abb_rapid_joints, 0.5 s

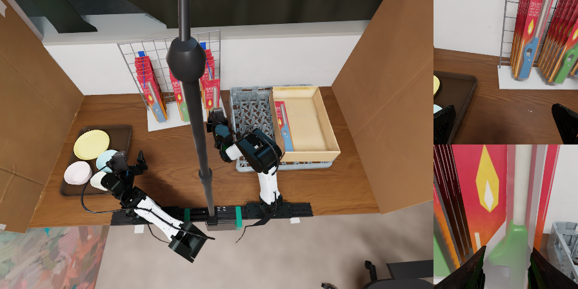R joints 37 112 45 68 25 0, 444 -22 183, 98 18 2, 18 -98 0, 36. L joints 53 20 8 -1 50 2, 223 337 200, 99 6 -13, 7 -99 12, 91. Camera -186 -19 976, 49 -1 -87, -4 -100 -1
T_ROB_R: MoveAbsJ [36.9,111.9,44.7,68.3,25.2,-0.2], vmax, fine, tool0;
T_ROB_R: g_MoveTo 36.0;
T_ROB_L: MoveAbsJ [52.9,19.6,8.0,-1.2,50.4,1.8], vmax, fine, tool0;
T_ROB_L: g_MoveTo 91.0;

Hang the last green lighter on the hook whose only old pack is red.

T_ROB_R: MoveAbsJ [35.4,113.9,48.1,66.9,23.8,0.0], vmax, fine, tool0;
T_ROB_R: g_MoveTo 0.0;
